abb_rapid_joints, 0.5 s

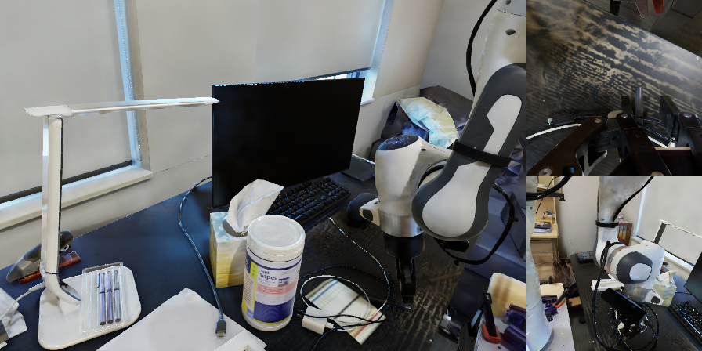R joints -2 11 -12 -161 -20 158 -16, 275 -90 49, -28 -11 -95, -38 92 0, 32. Camera 238 546 575, 51 -73 -46, -79 -60 8
MoveAbsJ [-2.0,11.2,-11.7,-161.2,-19.7,157.6,-16.3], vmax, fine, tool0;
g_MoveTo 32.0;

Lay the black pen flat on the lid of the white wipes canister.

MoveAbsJ [-1.3,20.1,-11.9,-158.5,-21.3,163.2,-14.0], vmax, fine, tool0;
g_MoveTo 21.6;
